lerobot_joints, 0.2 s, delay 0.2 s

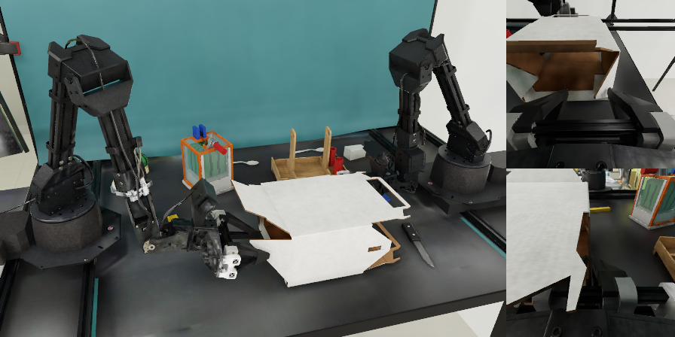R joints 6 35 66 8 -91 1, -17 -98 47, 1 99 -15, 100 -1 0, 2. L joints -46 23 55 -48 -68 9, -168 101 81, 0 -97 -24, -100 0 1, 60. Camera -811 277 627, 84 -21 -49, -24 -97 0
{"right_j1.pos": 6.4, "right_j2.pos": 34.5, "right_j3.pos": 65.8, "right_j4.pos": 7.5, "right_j5.pos": -91.5, "right_j6.pos": 1.3, "right_grip.pos": 4, "left_j1.pos": -45.8, "left_j2.pos": 22.9, "left_j3.pos": 55.2, "left_j4.pos": -48.2, "left_j5.pos": -68.0, "left_j6.pos": 8.6, "left_grip.pos": 99}

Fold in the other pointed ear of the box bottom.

{"right_j1.pos": 6.3, "right_j2.pos": 34.5, "right_j3.pos": 65.6, "right_j4.pos": 7.4, "right_j5.pos": -90.5, "right_j6.pos": 1.2, "right_grip.pos": 0, "left_j1.pos": -39.5, "left_j2.pos": 22.1, "left_j3.pos": 57.2, "left_j4.pos": -41.7, "left_j5.pos": -67.5, "left_j6.pos": 7.2, "left_grip.pos": 100}
